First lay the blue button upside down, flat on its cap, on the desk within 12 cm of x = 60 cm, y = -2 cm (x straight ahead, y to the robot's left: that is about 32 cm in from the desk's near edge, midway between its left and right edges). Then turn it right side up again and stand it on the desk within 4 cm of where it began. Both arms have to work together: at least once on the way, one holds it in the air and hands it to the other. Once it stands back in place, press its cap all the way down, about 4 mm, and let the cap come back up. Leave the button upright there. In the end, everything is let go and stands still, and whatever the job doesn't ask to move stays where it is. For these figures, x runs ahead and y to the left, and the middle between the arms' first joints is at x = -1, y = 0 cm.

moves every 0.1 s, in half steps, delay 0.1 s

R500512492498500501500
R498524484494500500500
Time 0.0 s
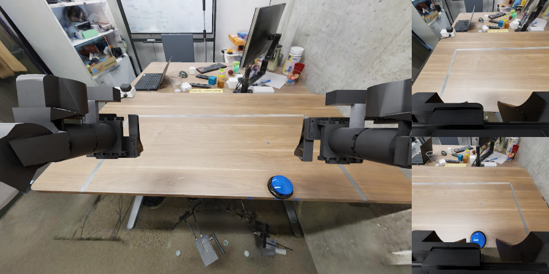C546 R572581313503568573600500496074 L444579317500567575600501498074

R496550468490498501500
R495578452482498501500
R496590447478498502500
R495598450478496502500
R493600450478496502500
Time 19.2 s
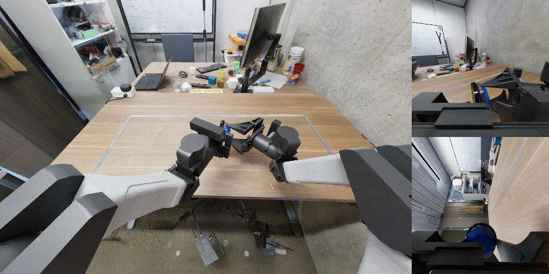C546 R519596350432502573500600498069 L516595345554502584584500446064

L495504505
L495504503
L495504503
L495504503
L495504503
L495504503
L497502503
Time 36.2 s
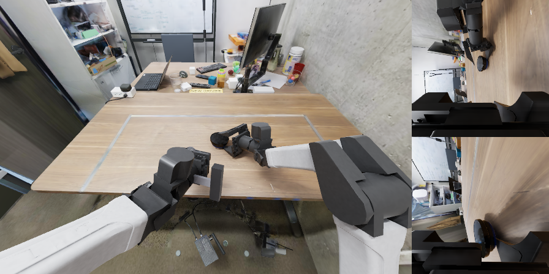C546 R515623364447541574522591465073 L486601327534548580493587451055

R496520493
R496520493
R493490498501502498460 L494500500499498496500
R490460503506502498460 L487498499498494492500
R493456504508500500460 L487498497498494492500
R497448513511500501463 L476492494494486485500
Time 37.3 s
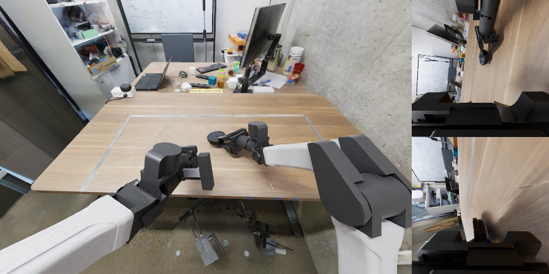C546 R514623364449545573524589462030 L476600327527549583516583446055

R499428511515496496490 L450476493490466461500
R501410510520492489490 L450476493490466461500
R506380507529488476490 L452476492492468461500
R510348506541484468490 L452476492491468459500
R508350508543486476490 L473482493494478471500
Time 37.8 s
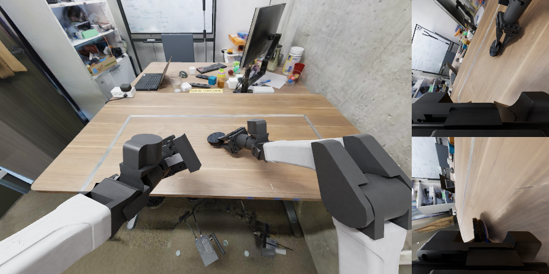C546 R514623362450552569533585459030 L465597327518550585546572448055

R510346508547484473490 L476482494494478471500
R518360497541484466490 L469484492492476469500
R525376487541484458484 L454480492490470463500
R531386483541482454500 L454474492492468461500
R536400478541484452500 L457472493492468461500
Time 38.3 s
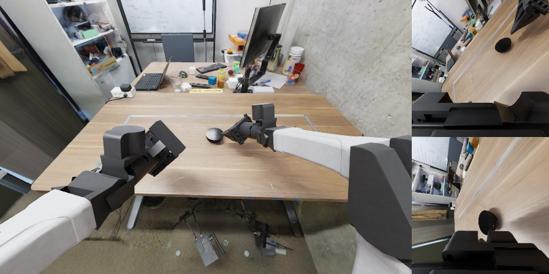C546 R517608361453552571553581476000 L456595326511553584567558454055

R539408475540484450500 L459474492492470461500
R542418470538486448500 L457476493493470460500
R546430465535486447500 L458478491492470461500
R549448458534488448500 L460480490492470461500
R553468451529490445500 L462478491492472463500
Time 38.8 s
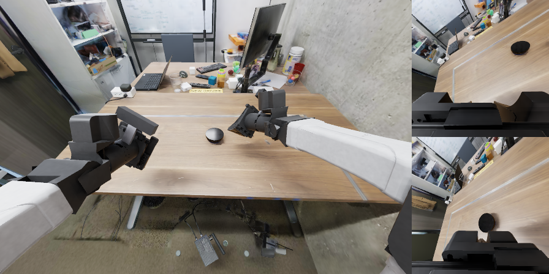C546 R522597356460552576576564496000 L444591326504557582587538470055

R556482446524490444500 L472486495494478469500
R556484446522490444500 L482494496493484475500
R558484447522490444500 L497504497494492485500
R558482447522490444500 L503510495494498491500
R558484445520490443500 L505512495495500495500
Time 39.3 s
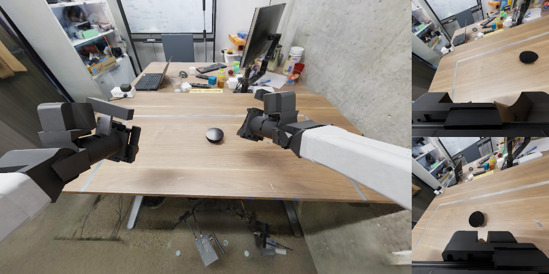C546 R530596348471554579593537509000 L438587325502558582596523482055

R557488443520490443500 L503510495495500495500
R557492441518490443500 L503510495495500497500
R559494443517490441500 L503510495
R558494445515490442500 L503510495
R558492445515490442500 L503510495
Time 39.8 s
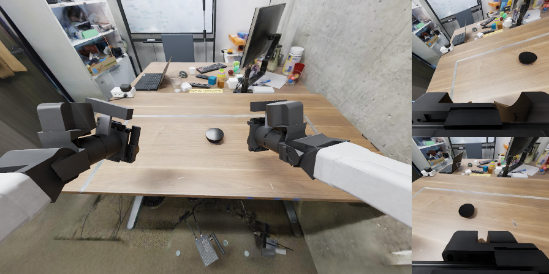C546 R538598338483555582598503518000 L438587325502558582596522482055

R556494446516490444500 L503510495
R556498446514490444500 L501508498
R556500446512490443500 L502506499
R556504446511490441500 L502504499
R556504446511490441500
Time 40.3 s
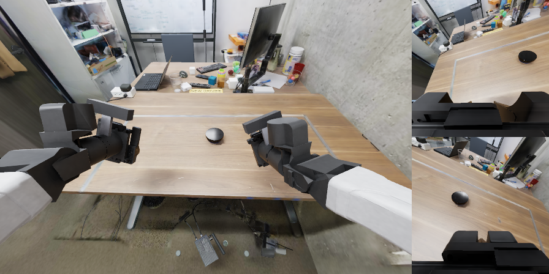C546 R545600328495555584592469526000 L438588325503559581596521482055

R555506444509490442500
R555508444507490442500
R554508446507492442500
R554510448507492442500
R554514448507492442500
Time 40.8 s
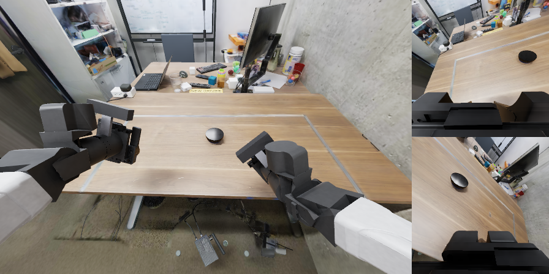C546 R552604319506551586573440531000 L438588325503559581596521482055

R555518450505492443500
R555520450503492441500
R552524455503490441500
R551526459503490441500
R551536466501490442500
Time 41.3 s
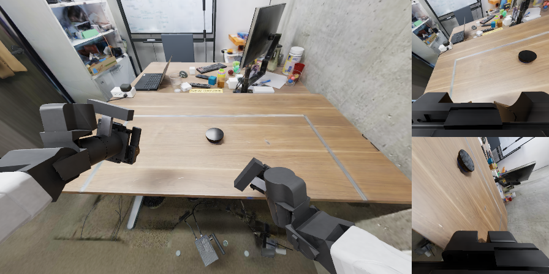C546 R559609312516545588547418533000 L438588325503559580596521482055

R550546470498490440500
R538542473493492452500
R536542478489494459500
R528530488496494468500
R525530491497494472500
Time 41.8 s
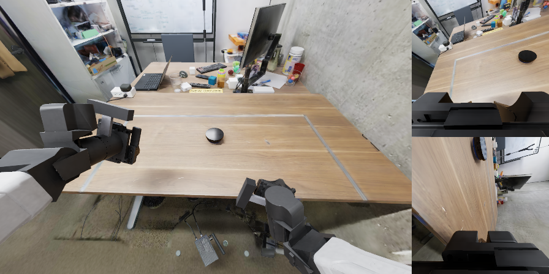C546 R563616311521537590522408533000 L438589325503559580596521482055

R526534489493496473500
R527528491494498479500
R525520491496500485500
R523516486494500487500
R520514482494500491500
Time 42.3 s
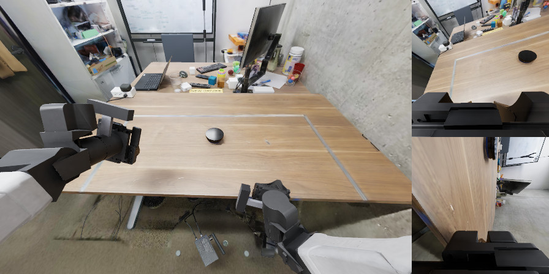C546 R564621312522536591511407534000 L438589325503559580596521482055

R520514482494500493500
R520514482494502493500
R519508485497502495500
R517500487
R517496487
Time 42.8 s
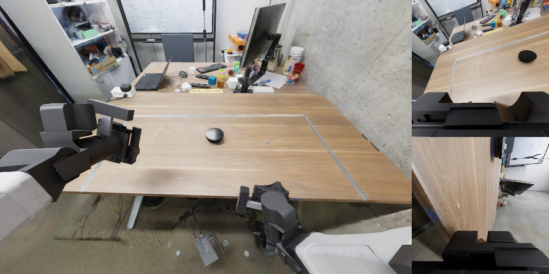C546 R565623311522538590507407537000 L438589325503559580596521482055

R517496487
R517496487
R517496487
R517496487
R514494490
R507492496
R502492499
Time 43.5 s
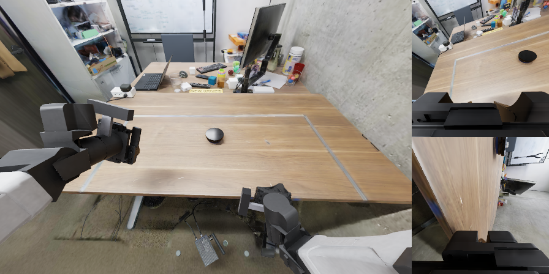C546 R567624310524539589506408538000 L438589325503559580596521482055

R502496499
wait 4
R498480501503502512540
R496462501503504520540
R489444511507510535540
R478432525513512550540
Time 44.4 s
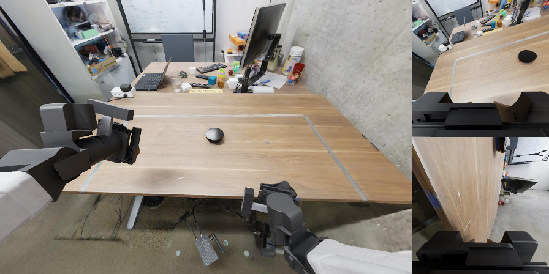C546 R569621308525541587508409541039 L438589325503559580596521482055

R465430538518514559526
R459434542518514566514
R458450542513512565500
R457456541512512567500
R455462541512512567500
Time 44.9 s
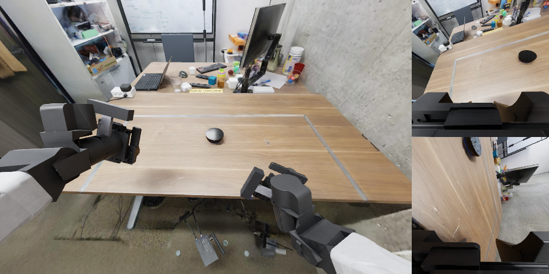C546 R566611311522546586537415536074 L438589325503559580596521482055

R453464542512512567500
R451468540509510566500
R451470540509510566500
R449474541507510566500
R449476541505508565500
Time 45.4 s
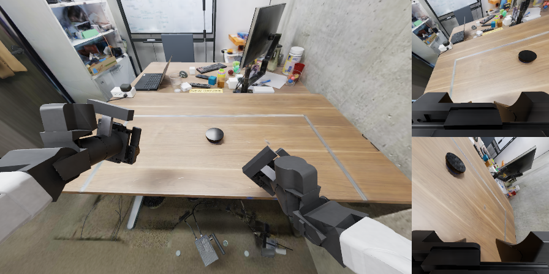C546 R561607316513549586568432528074 L438589325503559580596521482055

R449482541503508565500
R447488541501508564500
R446494539498508563500
R446492539498510563500
R446492539496510563500
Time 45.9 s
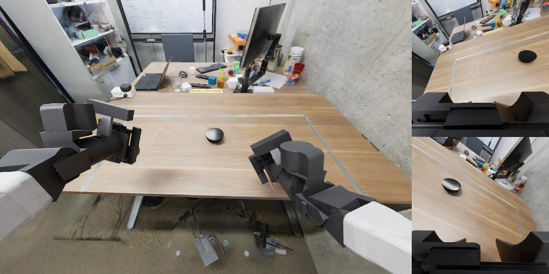C546 R555605322503550587589459521074 L438589325503559580596521482055

R446490539496510563500
R446490539494510564500
R446492539492510562500
R448492539492510562500
R448492539492510562500
